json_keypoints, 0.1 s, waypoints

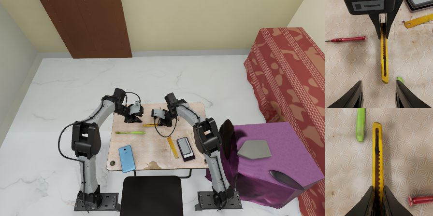R 420 -8 54, -5 59 -80, 100 0 -6, 13. L 431 104 109, 0 -70 -72, -100 0 0, 40. Camera -81 -35 983, 55 1 -83, -1 -100 -1
{"right": {"points": [426.0, -79.0, 150.4, 403.8, -7.5, 55.2, 436.4, -7.7, 53.1]}, "left": {"points": [430.6, 187.7, 195.6, 401.1, 104.2, 109.3, 461.0, 104.3, 109.5]}}

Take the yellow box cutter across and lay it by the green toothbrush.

{"right": {"points": [430.8, -77.2, 176.1, 420.4, -0.7, 83.8, 440.4, -0.7, 83.6]}, "left": {"points": [429.4, 188.2, 193.1, 399.4, 104.6, 106.9, 460.0, 104.7, 107.0]}}
